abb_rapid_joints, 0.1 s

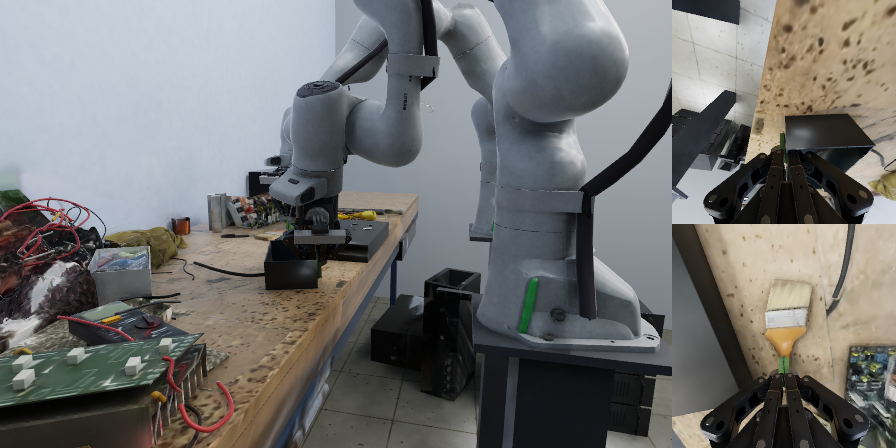R joints 27 34 -18 -117 33 148 -95, 593 -229 23, 4 14 -99, 98 -20 1, 1. L joints 8 10 -31 -157 -75 173 -59, 364 203 28, 11 -27 -96, 93 37 0, 3. Camera 98 987 275, 27 -94 -19, -96 -28 0
T_ROB_R: MoveAbsJ [26.6,33.8,-18.2,-116.6,33.2,148.1,-94.6], vmax, fine, tool0;
T_ROB_R: g_MoveTo 1.1;
T_ROB_L: MoveAbsJ [8.2,10.5,-31.0,-156.8,-75.1,172.6,-58.8], vmax, fine, tool0;
T_ROB_L: g_MoveTo 2.9;

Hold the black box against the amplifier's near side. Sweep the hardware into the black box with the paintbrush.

T_ROB_R: MoveAbsJ [26.5,34.0,-18.2,-116.4,33.1,147.7,-94.6], vmax, fine, tool0;
T_ROB_R: g_MoveTo 0.0;
T_ROB_L: MoveAbsJ [8.1,9.7,-30.9,-157.2,-73.9,172.1,-60.0], vmax, fine, tool0;
T_ROB_L: g_MoveTo 0.0;
